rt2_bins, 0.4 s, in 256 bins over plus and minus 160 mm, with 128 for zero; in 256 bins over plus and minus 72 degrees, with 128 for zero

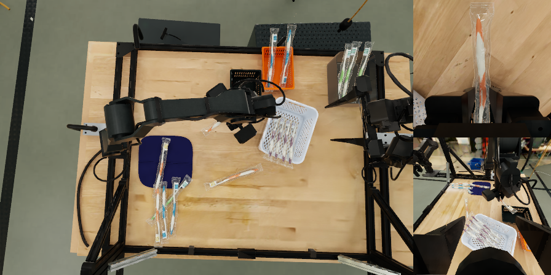R 57 -158 288, -13 84 -53, 99 15 -1, 79. L 106 82 101, 16 -3 -99, 79 61 11, 17. Camera -48 154 873, 10 0 -100, 3 -100 0

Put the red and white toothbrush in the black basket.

0 128 128 128 128 128 128 1 203 109 143 107 115 189 255
